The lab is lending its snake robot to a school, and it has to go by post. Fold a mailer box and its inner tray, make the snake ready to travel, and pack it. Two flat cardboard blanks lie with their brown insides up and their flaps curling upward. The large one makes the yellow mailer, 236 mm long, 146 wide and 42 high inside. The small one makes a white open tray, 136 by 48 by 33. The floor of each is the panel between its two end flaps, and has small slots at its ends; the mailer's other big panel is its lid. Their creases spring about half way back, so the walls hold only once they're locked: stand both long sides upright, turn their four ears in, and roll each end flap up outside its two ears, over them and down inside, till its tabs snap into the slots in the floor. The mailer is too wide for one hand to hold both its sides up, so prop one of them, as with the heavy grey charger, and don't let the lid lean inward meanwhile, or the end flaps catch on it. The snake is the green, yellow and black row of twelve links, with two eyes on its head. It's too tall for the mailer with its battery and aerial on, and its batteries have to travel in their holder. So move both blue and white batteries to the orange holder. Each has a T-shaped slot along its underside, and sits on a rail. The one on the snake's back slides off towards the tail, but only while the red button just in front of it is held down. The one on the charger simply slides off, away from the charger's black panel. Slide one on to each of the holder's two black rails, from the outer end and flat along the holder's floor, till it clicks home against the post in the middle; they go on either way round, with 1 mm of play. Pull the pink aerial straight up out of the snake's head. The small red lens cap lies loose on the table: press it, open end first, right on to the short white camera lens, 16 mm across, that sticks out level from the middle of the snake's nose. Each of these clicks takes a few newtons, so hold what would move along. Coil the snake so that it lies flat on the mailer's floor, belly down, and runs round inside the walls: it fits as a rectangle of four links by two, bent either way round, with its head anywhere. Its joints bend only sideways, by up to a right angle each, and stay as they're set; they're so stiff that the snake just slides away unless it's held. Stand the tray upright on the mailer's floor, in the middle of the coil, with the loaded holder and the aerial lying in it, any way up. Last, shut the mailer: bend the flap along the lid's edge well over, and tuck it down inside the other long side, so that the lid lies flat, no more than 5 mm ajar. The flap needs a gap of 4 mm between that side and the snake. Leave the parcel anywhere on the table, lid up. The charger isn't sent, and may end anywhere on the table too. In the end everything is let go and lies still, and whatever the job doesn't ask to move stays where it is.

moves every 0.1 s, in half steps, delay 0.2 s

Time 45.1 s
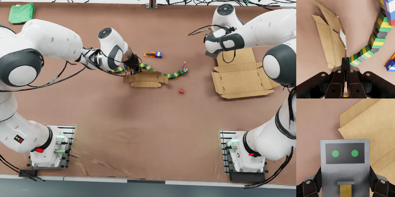C570 R599752422518598511588489454073e609615323 L488755387538593498503501600003e400619327

R422382524524460516490
R418382522524458516490
R412380521526458516490
R418382526526460516490
R412380523526460518490
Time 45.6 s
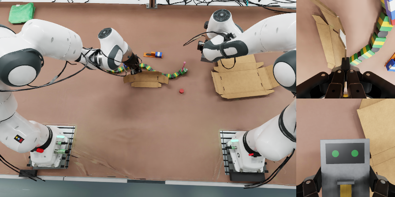C570 R588749412513598513597491476073e612611316 L488755387538592498503501600003e400619328

R408378521524458518490
R426382534524468518490
R436384544524474518490
R432374542524474520490
R442378552524478518490
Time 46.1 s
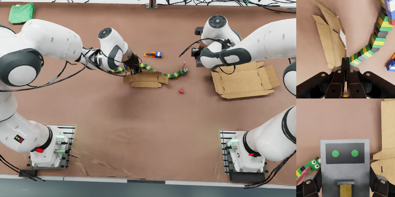C570 R577745403508599515600492498073e614608310 L488755387538592498503501600003e400619328

R430366544524474520490
R438372548524482520490
R446378554522488520490
R456386558522492518490
R444380550520486518490
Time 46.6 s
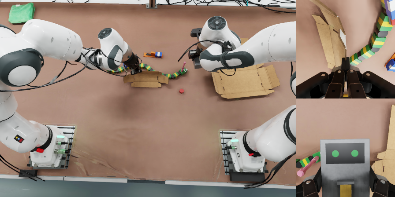C570 R572741399505599516599493511073e616606306 L488755387538592498503501600003e400619328

R428370538520476518490
R430372540520480520490
R436376546522486520490
R426384534520480522490
R414390523518470522490
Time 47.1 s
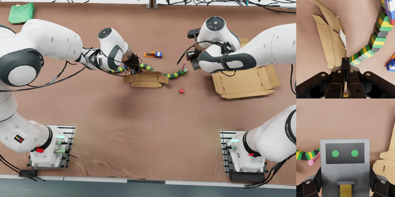C570 R568739396504599516598493519073e617606304 L488755387538592498503501600003e400619328

R418394528518474522490
R404396521518470524490
R396398515518466524490
R396398519520466524490
R388398515520464526490
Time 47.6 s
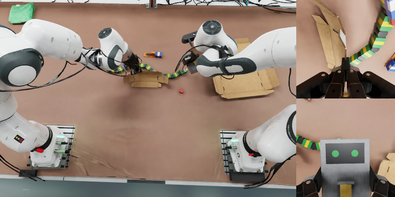C570 R560738388501599515593494536073e618605301 L488755387538592498503501600003e400619328

R406396531520476526490
R400398527520472528490
R408398533520476528490
R398408525518470528490
R388416517518466528490
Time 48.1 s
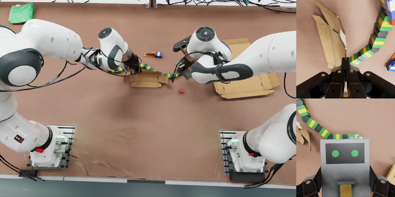C570 R551739380497599513584495554073e616605300 L488755387538592498503501600003e400619328

R382434511516464528490
R378450511516466528490
R382456523518470528490
R380462527518470526490
R376462529516468526490
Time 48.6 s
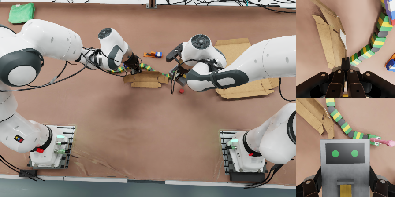C570 R543742371493599510572498569073e614605299 L488755387538592498503501600003e400619328

R372460527516468528490
R364460525516468528490
R360458527516468528490
R374444543516478528490
R374444545516478528490
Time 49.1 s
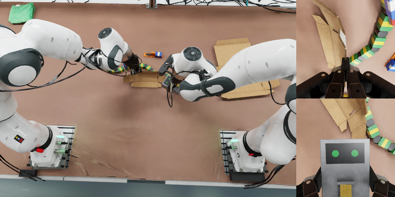C570 R533752361490599506555500584073e606608303 L488755387538592498503501600003e400619328

R370446543516476528490
R362454533516472528490
R374444541514480528490
R372448539514480528490
R368452537514478528490
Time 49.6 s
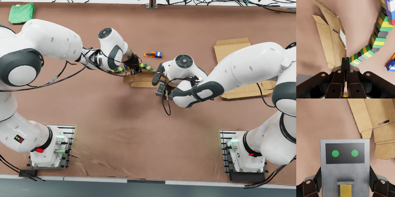C570 R523759353488599502536502593073e599611306 L488755387538592498503501600003e400619328

R360458531514474530490
R358460529512474530490
R370454537512482530490
R378450545512484528490
R384444553512488528490
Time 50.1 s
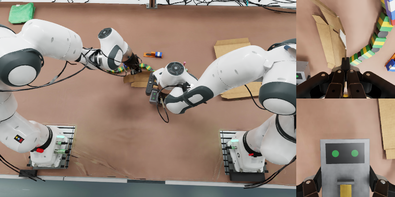C570 R514766345486599498518504598073e592616309 L488755387538592498503501600003e400619328

R388438555514490528490
R390436557514492528490
R394432557514494528490
R398432557512494528490
R400430557512496528490
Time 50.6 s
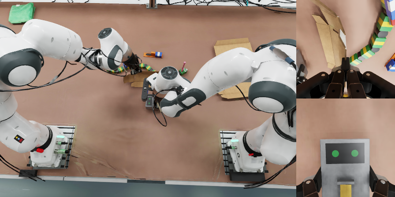C570 R509770341486599496509505599073e587619311 L488755387538592498503501600003e400619328

R402430559512496528490
R402430559512498528490
R404430561514498528490
R408428563512500528490
R412428565512502526490
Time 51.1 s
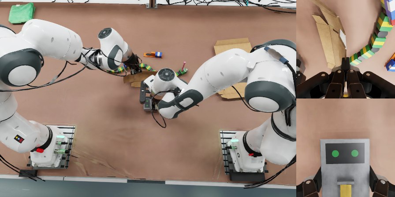C570 R506772339485599495503506600073e586621312 L488755387538592498503501600003e400619328

R416428566512504526490
R418428566512504526490
R418428566512504526490
R418428566512504526490
R428432560510504522490
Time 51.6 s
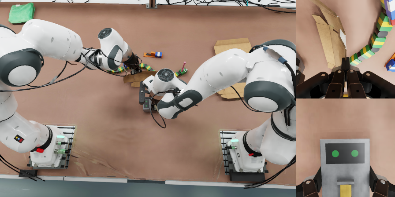C570 R504771340483599495502505600073e586621312 L488755387538592498503501600003e400619328

R450448542508504516490
R476468520504502508490
R498486498
R508496488
R512500486
